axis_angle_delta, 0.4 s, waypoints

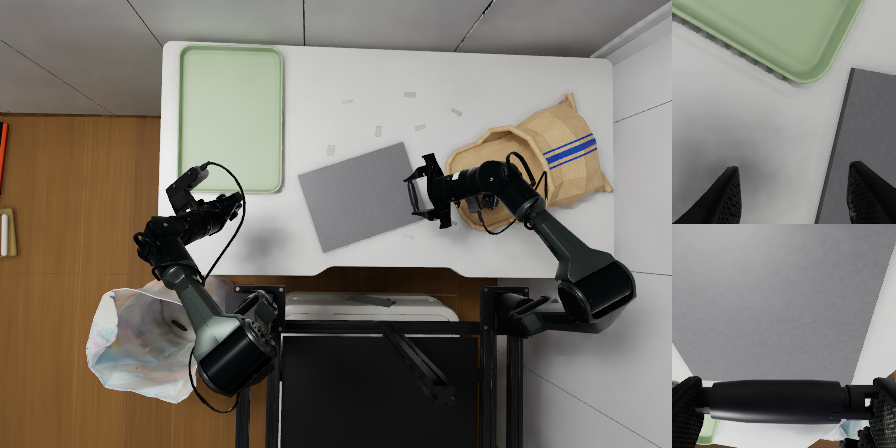R 266 -47 137, -7 51 -86, -96 -28 -9, 71. L 224 366 168, 31 -34 -89, 49 -74 46, 43. Camera 160 190 1116, 4 -6 -100, 2 -100 6

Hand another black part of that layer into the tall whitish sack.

right position: -0.5 11.6 2.6; rotation: 0.73 -0.21 0.65 23.4; gripper: 3.0
left position: 2.0 -16.0 3.0; rotation: -0.46 -0.50 -0.74 20.3; gripper: 4.4
